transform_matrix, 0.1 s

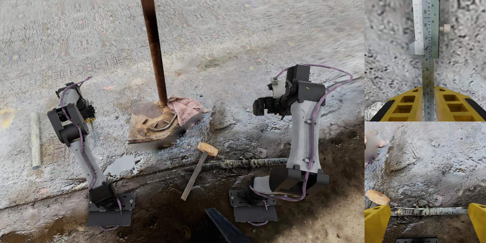R 266 -359 297, 44 -1 -90, -1 -100 1, 94. L 434 497 23, 6 2 -100, 41 -91 1, 13. Camera -190 -3 916, 56 -1 -83, -3 -100 -1
right matrix: 0.897 -0.006 0.443 0.266 -0.001 -1.000 -0.012 -0.359 0.443 0.010 -0.896 0.297; gripper: 0.094
left matrix: 0.911 0.408 0.063 0.434 0.408 -0.913 0.016 0.497 0.064 0.011 -0.998 0.023; gripper: 0.013

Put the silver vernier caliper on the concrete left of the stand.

right matrix: 0.896 -0.006 0.443 0.266 -0.001 -1.000 -0.012 -0.359 0.443 0.010 -0.896 0.297
left matrix: 0.906 0.410 0.104 0.452 0.407 -0.912 0.045 0.506 0.114 0.002 -0.994 0.023; gripper: 0.000
